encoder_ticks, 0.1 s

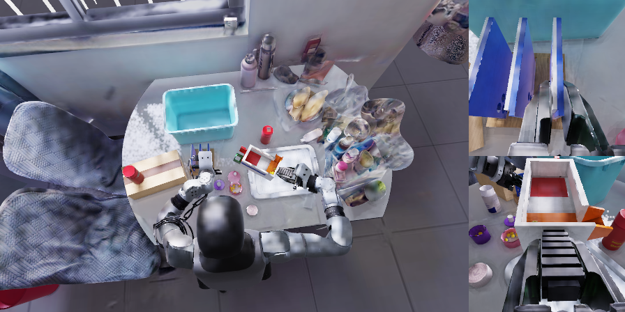R joints 3 -82 2 4 69 -15 62, 261 -215 168, 49 81 -32, 85 -52 -1, 22. L joints -52 33 -35 -13 -85 40 69, 363 66 91, 80 -3 -61, -4 -100 0, 8. Camera -21 -20 1068, 37 -2 -93, -8 -100 -1
2078,1117,2075,2097,2830,1879,2751,22,1460,2421,1652,1906,1086,2498,2836,8

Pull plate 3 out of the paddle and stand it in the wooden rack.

2078,1117,2075,2097,2830,1879,2751,0,1460,2424,1652,1905,1086,2500,2830,26
